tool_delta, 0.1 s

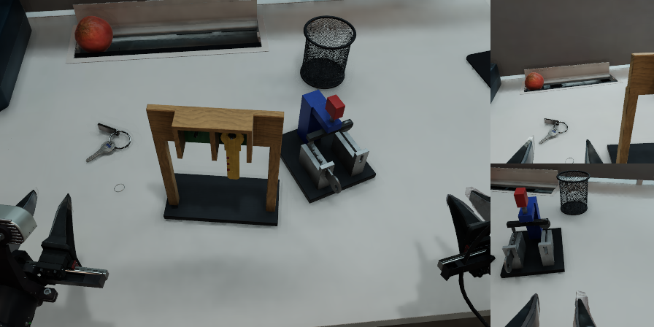R 262 471 296, -29 28 92, 96 2 29, 28. L -212 428 268, 11 0 99, 99 3 -11, 36. Camera 611, 0 80 60, 100 0 0

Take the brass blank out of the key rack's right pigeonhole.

R511488495505489496489 L507530511504500498496
